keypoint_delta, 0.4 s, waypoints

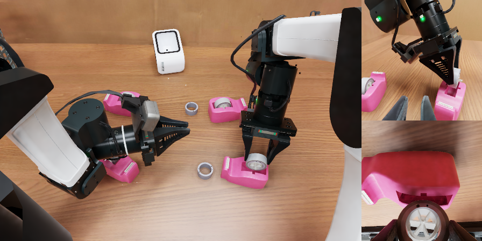R 160 469 277, -11 87 -48, 98 1 -22, 41. L 4 418 314, 97 1 24, 24 -2 -97, 13. Camera 545, 0 78 63, 100 0 0

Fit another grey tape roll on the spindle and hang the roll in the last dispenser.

R501505501503500499492500501 L500500500499501504501501495
